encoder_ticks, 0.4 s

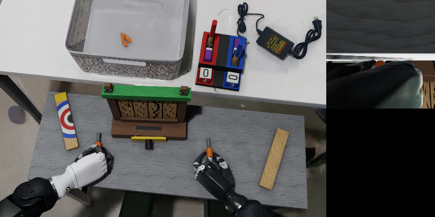R joints -23 -31 72 0 -136 13 10, 395 -56 -74, 87 3 -50, -3 100 0, 15, tips -29 90 166, -31 131 175, -32 98 117, -51 101 113, -69 103 108. L joints -13 46 -50 6 121 10 24, 383 245 -71, 86 3 -50, 4 -100 0, 15, tips -12 102 167, -14 138 177, 0 104 118, 20 108 119, 38 109 119. Camera 150 50 875, 36 3 -93, 8 -100 0
1784,1693,2869,2048,497,2201,2162,15,-29,90,166,-31,131,175,-32,98,117,-51,101,113,-69,103,108,1902,2573,1477,2121,3428,2161,2318,15,-12,102,167,-14,138,177,0,104,118,20,108,119,38,109,119

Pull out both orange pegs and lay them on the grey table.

1786,1694,2869,2046,495,2200,2161,28,-29,88,166,-31,133,176,-32,98,117,-51,101,113,-69,103,108,1902,2573,1478,2116,3428,2156,2315,28,-12,100,168,-14,141,178,0,104,118,20,108,119,38,109,119
